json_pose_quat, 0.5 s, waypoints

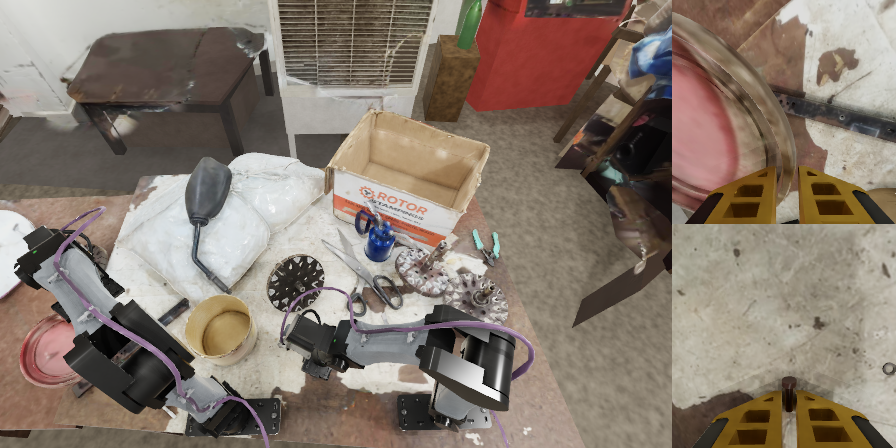R 124 60 13, 13 30 -94, 92 -39 0, 3. L 176 501 176, -12 27 -96, 81 -52 -25, 8. Camera -83 20 899, 56 -2 -83, -2 -100 1
{"right": {"position": [0.124, 0.060, 0.013], "rotation": [0.093, -0.821, -0.546, -0.139], "gripper": 0.003}, "left": {"position": [0.176, 0.501, 0.176], "rotation": [0.149, -0.873, -0.464, -0.010], "gripper": 0.008}}

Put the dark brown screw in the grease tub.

{"right": {"position": [0.124, 0.062, 0.073], "rotation": [0.096, -0.818, -0.548, -0.143], "gripper": 0.000}, "left": {"gripper": 0.000}}
